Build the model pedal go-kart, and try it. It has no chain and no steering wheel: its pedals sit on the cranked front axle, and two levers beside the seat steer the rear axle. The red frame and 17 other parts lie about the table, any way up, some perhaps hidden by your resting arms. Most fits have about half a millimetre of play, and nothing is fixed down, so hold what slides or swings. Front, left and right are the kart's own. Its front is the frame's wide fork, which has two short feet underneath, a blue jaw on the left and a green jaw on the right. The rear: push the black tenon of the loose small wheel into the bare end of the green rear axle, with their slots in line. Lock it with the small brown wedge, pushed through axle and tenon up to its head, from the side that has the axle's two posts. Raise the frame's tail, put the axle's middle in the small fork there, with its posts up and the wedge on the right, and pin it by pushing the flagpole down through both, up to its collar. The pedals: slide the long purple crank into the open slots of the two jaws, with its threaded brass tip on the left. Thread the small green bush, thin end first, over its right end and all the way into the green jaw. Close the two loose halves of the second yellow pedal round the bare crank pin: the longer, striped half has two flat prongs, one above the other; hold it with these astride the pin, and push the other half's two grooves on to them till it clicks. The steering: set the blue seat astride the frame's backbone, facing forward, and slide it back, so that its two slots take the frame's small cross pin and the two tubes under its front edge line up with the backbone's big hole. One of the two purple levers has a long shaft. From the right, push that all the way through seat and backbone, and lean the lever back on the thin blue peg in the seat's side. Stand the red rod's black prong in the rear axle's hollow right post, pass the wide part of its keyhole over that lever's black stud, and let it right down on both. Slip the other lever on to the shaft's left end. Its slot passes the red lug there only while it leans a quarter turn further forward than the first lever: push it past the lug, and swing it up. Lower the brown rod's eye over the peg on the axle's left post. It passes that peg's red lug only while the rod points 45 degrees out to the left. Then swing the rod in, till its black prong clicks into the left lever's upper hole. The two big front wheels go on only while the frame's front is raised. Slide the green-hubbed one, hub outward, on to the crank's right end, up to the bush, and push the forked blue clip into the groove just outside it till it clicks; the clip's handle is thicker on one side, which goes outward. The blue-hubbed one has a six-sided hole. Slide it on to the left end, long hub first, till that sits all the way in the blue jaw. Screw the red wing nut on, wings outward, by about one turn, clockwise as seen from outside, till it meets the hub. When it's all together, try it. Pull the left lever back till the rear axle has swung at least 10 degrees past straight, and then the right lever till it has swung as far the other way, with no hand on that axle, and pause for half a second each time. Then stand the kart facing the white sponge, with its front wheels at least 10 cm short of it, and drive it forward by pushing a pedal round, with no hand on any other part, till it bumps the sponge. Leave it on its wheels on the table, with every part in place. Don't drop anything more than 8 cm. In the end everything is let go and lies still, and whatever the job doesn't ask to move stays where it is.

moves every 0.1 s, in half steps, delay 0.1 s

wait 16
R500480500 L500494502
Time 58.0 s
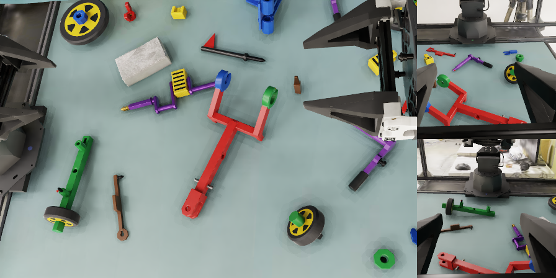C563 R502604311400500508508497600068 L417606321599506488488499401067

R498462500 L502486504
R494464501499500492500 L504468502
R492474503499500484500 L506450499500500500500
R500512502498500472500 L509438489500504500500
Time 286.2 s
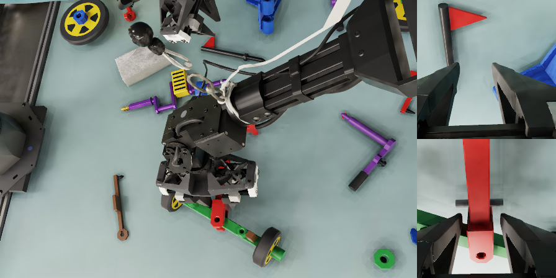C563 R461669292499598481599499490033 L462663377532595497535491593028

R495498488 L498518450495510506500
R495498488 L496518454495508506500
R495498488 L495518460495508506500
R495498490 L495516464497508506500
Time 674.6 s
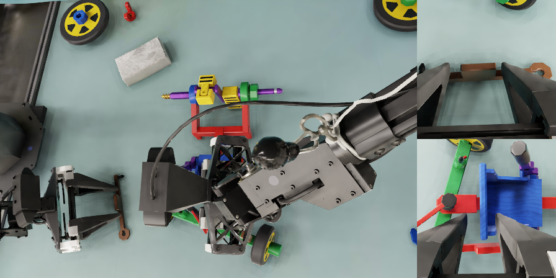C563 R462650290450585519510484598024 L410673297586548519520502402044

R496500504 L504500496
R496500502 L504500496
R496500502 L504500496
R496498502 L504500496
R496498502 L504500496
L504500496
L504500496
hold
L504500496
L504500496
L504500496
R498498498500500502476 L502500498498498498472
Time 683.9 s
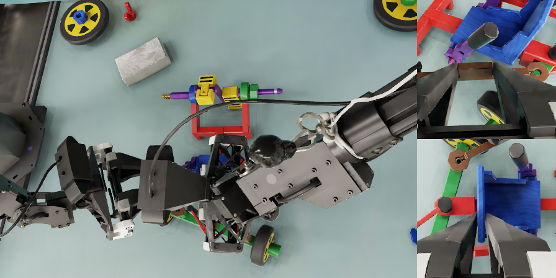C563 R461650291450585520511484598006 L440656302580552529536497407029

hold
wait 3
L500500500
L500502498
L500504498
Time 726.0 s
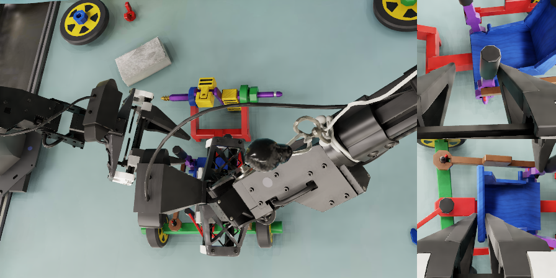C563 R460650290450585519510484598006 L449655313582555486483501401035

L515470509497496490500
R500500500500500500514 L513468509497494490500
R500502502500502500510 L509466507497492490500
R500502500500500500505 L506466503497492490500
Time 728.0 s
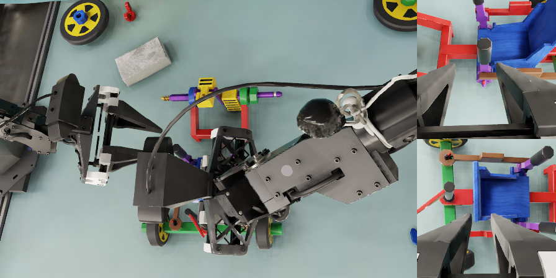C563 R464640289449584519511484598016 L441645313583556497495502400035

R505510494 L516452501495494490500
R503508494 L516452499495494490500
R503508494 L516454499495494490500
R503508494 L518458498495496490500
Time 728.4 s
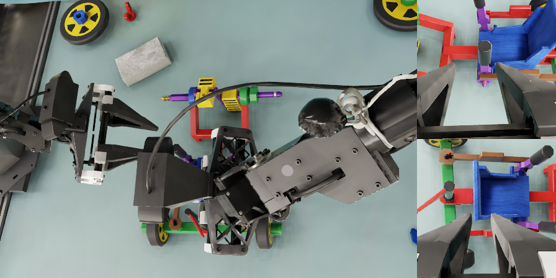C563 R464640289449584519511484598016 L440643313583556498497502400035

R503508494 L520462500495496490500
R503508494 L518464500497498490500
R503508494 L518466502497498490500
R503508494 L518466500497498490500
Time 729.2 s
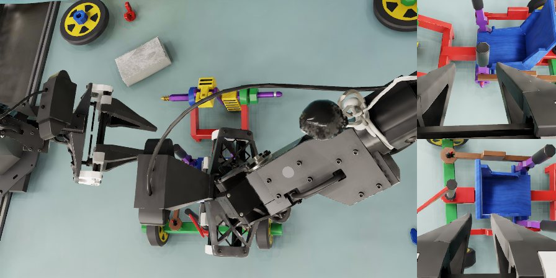C563 R465640288449584519511484598016 L440642313583556498497501400035

R502506498 L518466502497498490500
R504508498 L518466502499498490500
R502506498 L518466500497498490500
R502506498 L518466500497496490500
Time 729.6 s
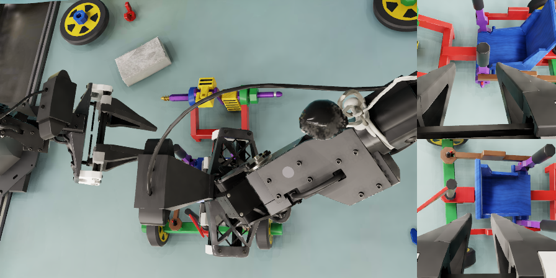C563 R465640288449584519511484598016 L440642313583556498497501400035

R502506498 L518466500497498490500
R502506498 L518466502497498490500
R502506498 L518466502497498490500
R502506498 L518466502497496490500
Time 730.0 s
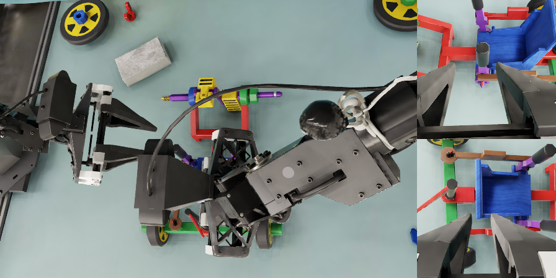C563 R465640288449584519511484598016 L440642312583556498496501400035

R502506498 L518466500497496490500
R502506498 L518466502497496490500
R502506498 L518466502497498490500
R502506498 L518466500497498490500
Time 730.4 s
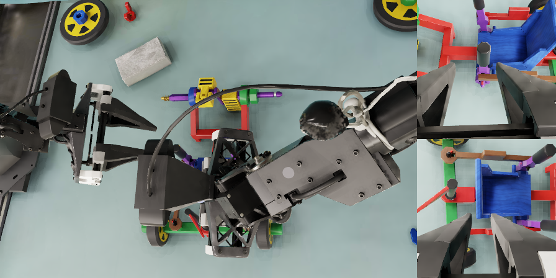C563 R465640288449584519511484598016 L440642313583556498497501400035

R502506498 L518466502497498490500
R502506500 L518466500497498490500
R502506500 L518466502497496490500
R502506500 L516474503497496492500
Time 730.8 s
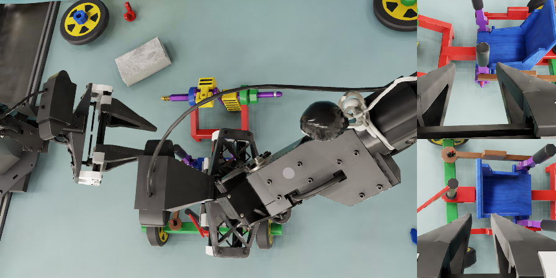C563 R465640288449584519511484598016 L440642313583556498497501400035

R502506500 L512480505499496494500
R502506500 L517472509499496492500
R502506500 L523462512499494488500
R502506500 L525454516499492486500
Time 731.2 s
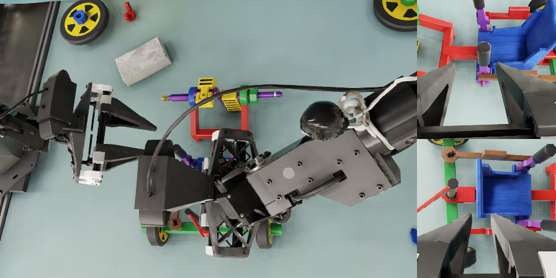C563 R465640288449584519511484598016 L440642313583556498497501400035

R500506500 L530446518501490486500
R502506500 L532442519499490484500
R502506500 L530440520499490484500
R502506500 L530442522499488484500
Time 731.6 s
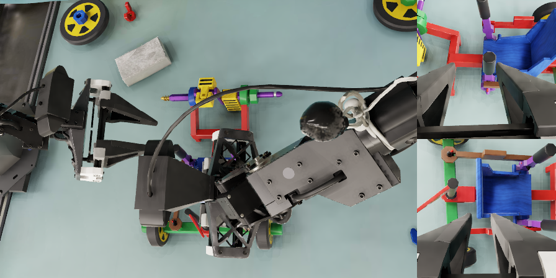C563 R465640288449584519511484598016 L442640314584554501499503400035

R500506500 L528440522499488484500
R500506500 L526440522499490484500
L526440520499490484500
L526440522499490486500
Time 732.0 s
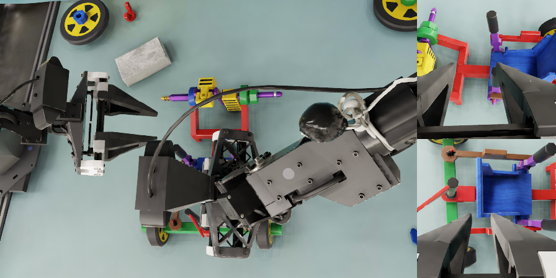C563 R465640288449584519510484598016 L444636316586551505503503400035

L526442522499490486500
L524440522497488486500
L524438522499488484500
L522440520499490486500
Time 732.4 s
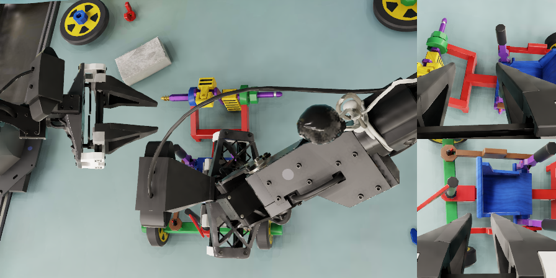C563 R465641288450584519510484598016 L445632318587548508507504400035

L522440522499490486500
L520448518497492488500
L517456515497492488500
L515460513497494488500
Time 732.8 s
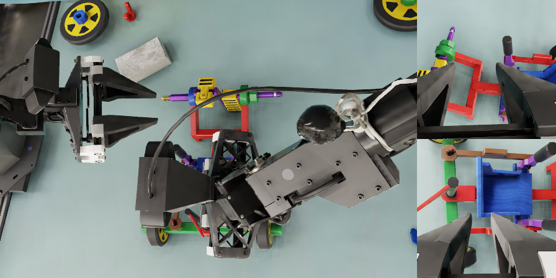C563 R465641288450584519510484598016 L446629320588547511510504401035

L515462511499496490500
L513464509497496490500
L513464509497496490500
L515464509497496490500
L515464509497496490500
L515464509497496490500
L515464509497496490500
L515464509497496490500
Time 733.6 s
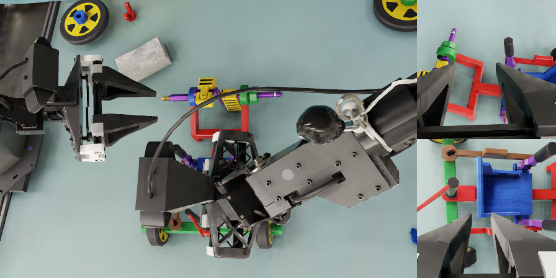C563 R465641288450584519510484598016 L447628320588546511510504401035

L511472507499496492500
L509472507499498492500
L508474505497498494500
L508476505497498494500
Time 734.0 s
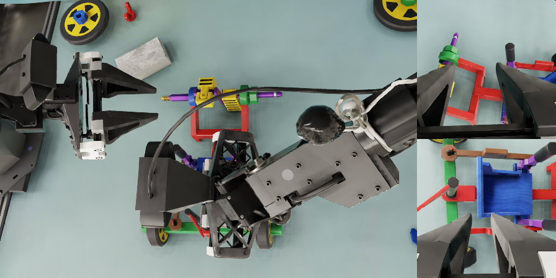C563 R465641288450584519510484598016 L447627321589545512511504401035

L508476505497498494500
L508476505499498494500
L508476505499498494500
L508476505499498492500
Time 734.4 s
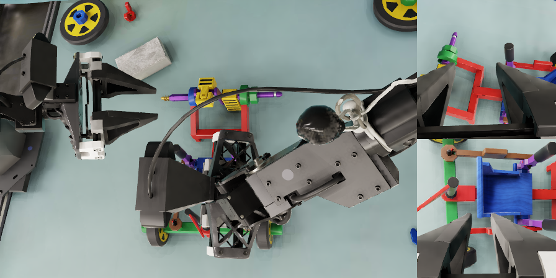C563 R465641288450584519510484598016 L447627321588545511511504401035

L508476505499496492500
L508476505499496494500
L506478503
L508478501497498494500
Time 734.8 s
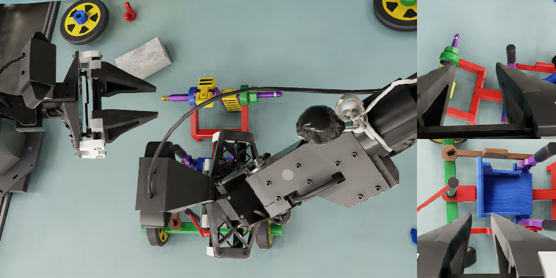C563 R465641288450584519510484598016 L447626321589545512512504401035

L508476501497500494500
L508478501499500494500
L508478503499498494500
L508478503499498494500
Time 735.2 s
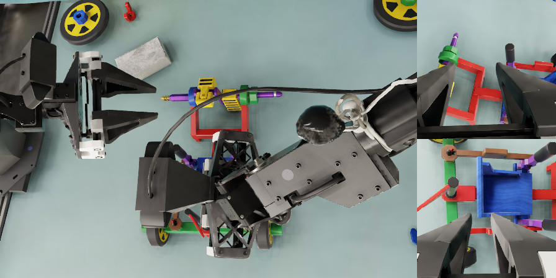C563 R465641288450584519510484598016 L447626321589545512511504401035

L508478503497498494500
L508478503497498494500
L508478503497498494500
L508480503497498494500
L508478503499498494500
R508482499 L508478503499498494500
R516464497 L508478503499498494500
R518466527507502493500 L508478503499498494500
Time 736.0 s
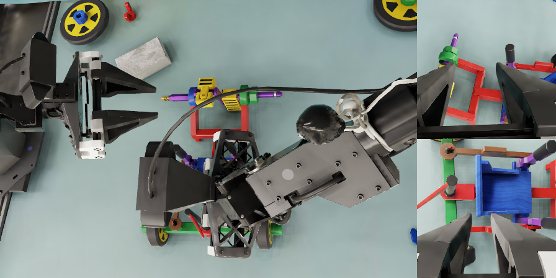C563 R466640289451585519510484598016 L447626321589545512511504401035

R515474555513502487500 L508478503499498494500
R507482558513504489500 L506480503
R502486570511506489514 L508478503497498494500
R505492576513504487514 L508478503497498494500
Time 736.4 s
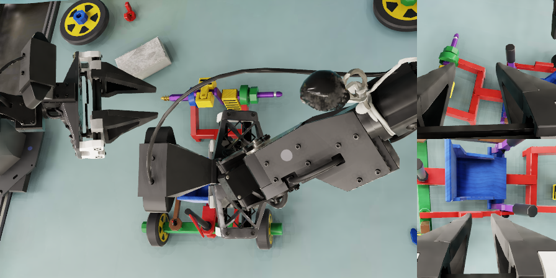C563 R469639296458587526508475596019 L447626321589545512511504401035

R505498584513506483508 L506480503
R501498558509506489500 L506480503
R505500558509506487512 L508478503
R509502563511502483512 L508478503
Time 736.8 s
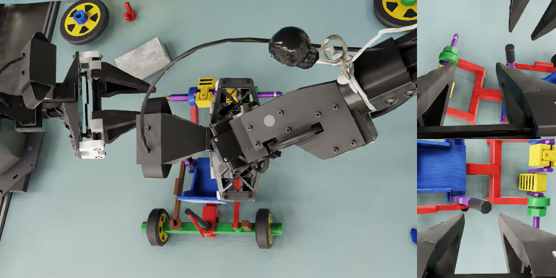C563 R471640308468589533507467594032 L447626321589545512511504401035

R515504581512504479507 L506480503
R507502562507506487500 L506480503
R511500559507506485506 L508478503
R518502565506504481506 L508478503
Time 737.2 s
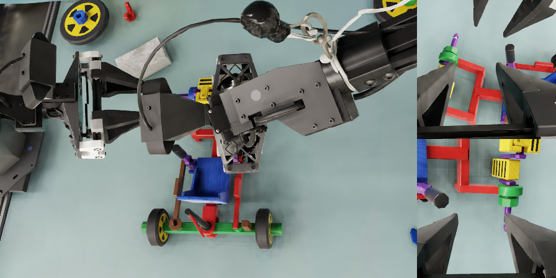C563 R475642319478590539504461592042 L447626321589545512511504401035

R525502578508504477500 L506480503
R517500559505506486500 L508478503
R519502557505506486500 L508478503
R525504560504504480500 L506480503
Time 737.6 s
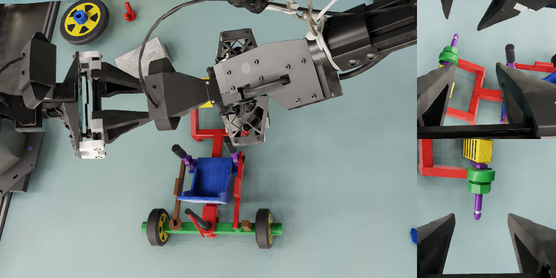C563 R479643330490590543500457590046 L447626321589545512511504401035

R535506575504506476500 L508478503
R523502558503506484500 L508478503
R527500554503506484500 L506480503
R533504555502504480500 L506480503
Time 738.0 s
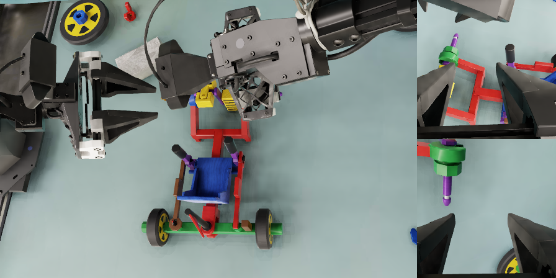C563 R485645340503590544495456590046 L447626321589545512511504401035

R542506567500504476500 L508478503
R531504552501506484500 L508478503
R532504549499506484500 L508478503
R539506553498504478500 L506480503
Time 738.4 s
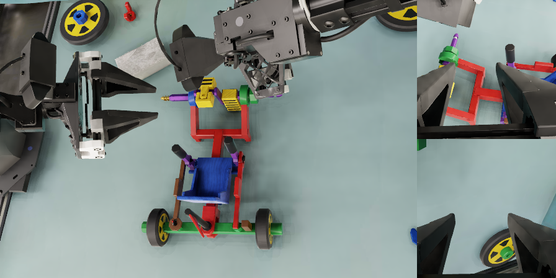C563 R492647349516588544491457590046 L447626321589545512511504401035

R551510562496506474500 L508478503
R536506547498506482500 L506482503
R538506543496506482500 L504492506498496498500
R546508544494504478500 L505500510494492501500
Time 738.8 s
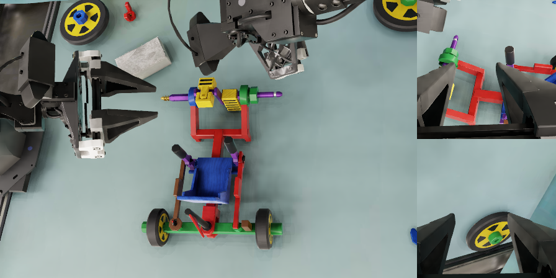C563 R500649357528586542486460591046 L447626321589544512511503401035

R557512553492506475500 L505506512494490501500
R565514557490508475500 L508504517490486501500
R567516550490508475500 L510500523486482499500
R564514547490508475500 L512494525486480497500
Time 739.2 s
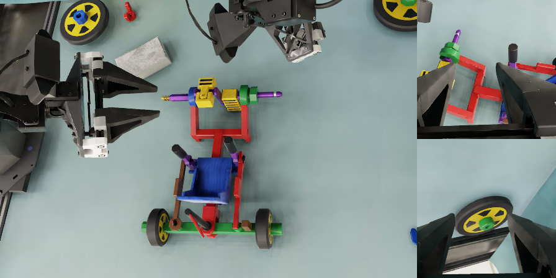C563 R509652365542583536482468593046 L447627322588546514517499401035

R570516540486508473500 L515490529484478497500
R574516540484508473500 L515492531480476498500
R571514536484508477500 L513492531480474498500
R575514532482508477500 L513494533480472496507
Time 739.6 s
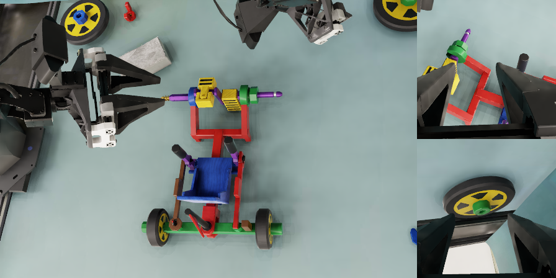C563 R521655372556578528481480596046 L449628326585548520529488405035

R579514527480508476500 L511496533478472496507
R568514518482506479500 L511496531482476498500
R567516514484508481500 L511494533480472498506
R571522512484506481500 L511496537476468496505
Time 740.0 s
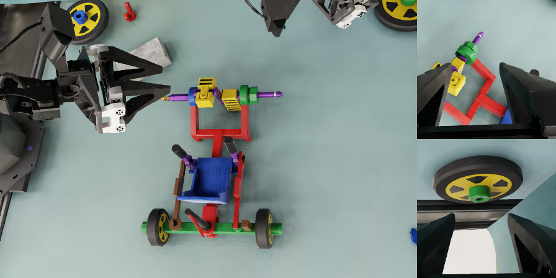C563 R533658377565574518482492598046 L450628331582551527543477413042

R563524509489504487500 L509500539472464496508
R551526506493504493500 L508500542472462496506
R528518502 L507502540472462496508
R516508497 L505502536472464496506
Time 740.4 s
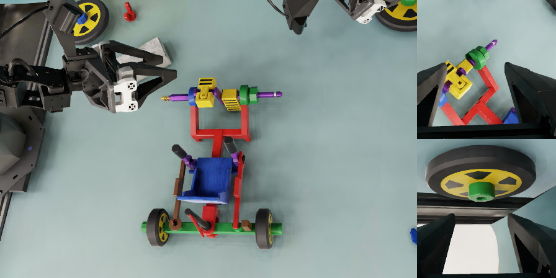C563 R541662379570570513484498599046 L451629337576555534559463429051

R510502497 L505504536474464496508
R508500497 L503504534474464496505
R508500497 L503506532472462496507
R508500497 L503506530472462496505
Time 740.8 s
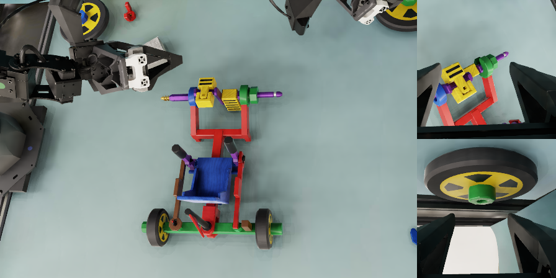C563 R542663379570570513484498599046 L451631342568561540572451451060

R508500497 L500506528472464496506
R508500497 L500506528472464496500
R508500497 L498508526472462498500
R506500497 L500508524472462498500
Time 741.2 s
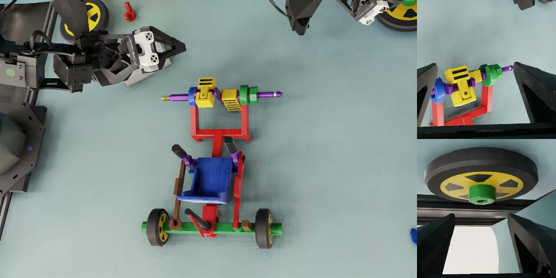C563 R542663379570570513484498599046 L450634347560568542580444477066

R506500497 L500508522474464496500
R506500497 L500510520474464496500
R506500497 L499508516472464496500
R506500497 L499510514472464498500
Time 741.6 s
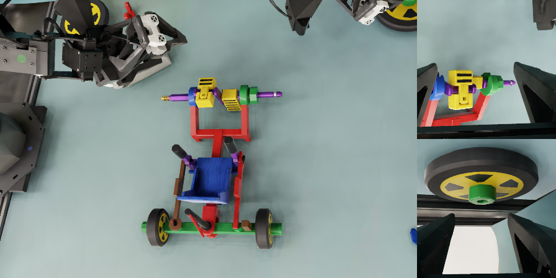C563 R542663379570570513484498599046 L449637349551575542582442505067

R506500497 L499508512472464498500
L501508510472464498500
L501508508472464496500
L501508506472464496500
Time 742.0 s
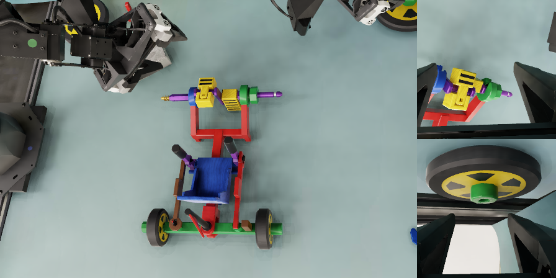C563 R543663379571570512484499599046 L449640350542583538577446533067

L502506504470464499500
L502506502470464499500
L504506500470464499500
L506504497470464499500
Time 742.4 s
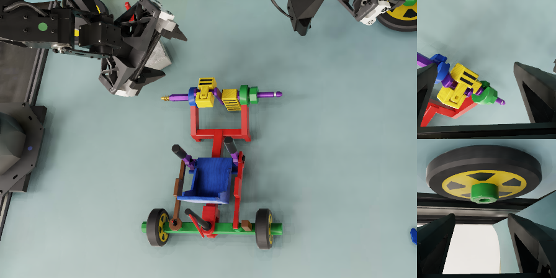C563 R543663379571570512485499599046 L448643350534589530568455558067

L508502497470464499500
L508502495470464499500
L509500493470466499500
L509498491468466499500
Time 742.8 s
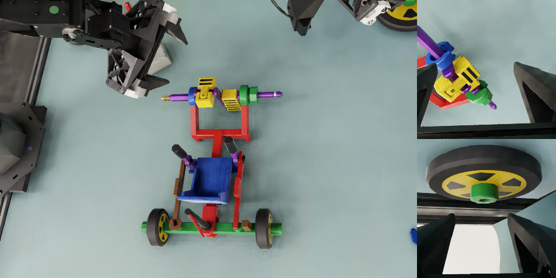C563 R543663379571570512485499599046 L449645349528594519554468578067

L511496489468466499500
L513494489468466499500
L515492487468466499500
L517490488468466499500
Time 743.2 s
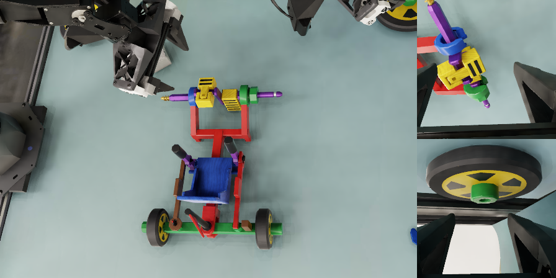C563 R543663379571570512485499599046 L450646346524597506537485592067

L519490486466468499500
L521486486468468499500
L521492488470472499500
L519498490476478500500
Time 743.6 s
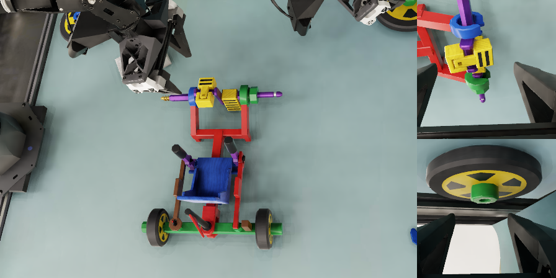C563 R543663379571570512485499599046 L452645343524597492519504598067

L516496495484484497500
L512498497492490499500
L510502499496494498500
L510506501
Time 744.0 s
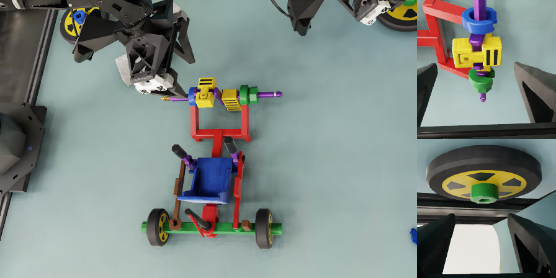C563 R543663379571570512485499599046 L454647342523596485512512598067

L512504499
L510504499
L508500497
L504496498
